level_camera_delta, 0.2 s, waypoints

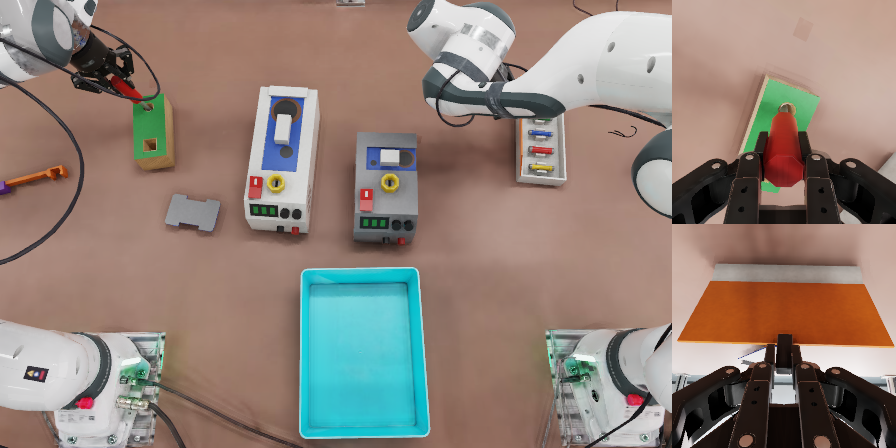R 384 899 568, 72 69 -11, 12 3 99, 15. L -485 896 628, 14 99 8, 85 -16 49, 27. Camera 1054, -1 95 32, 100 1 0

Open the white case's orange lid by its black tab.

R503503516501500484485 L500500500500500500473
